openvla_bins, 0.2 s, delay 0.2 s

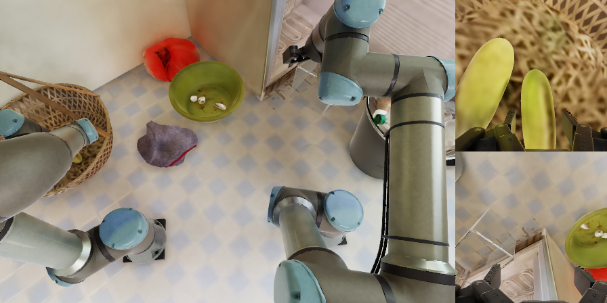R 218 -249 760, -1 -2 100, -100 8 -1, 87. L -614 -2 1044, -4 24 97, 64 -74 21, 59. Camera 991, -2 -46 -89

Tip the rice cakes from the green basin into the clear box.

128 128 128 128 128 128 255 139 122 91 132 133 141 171
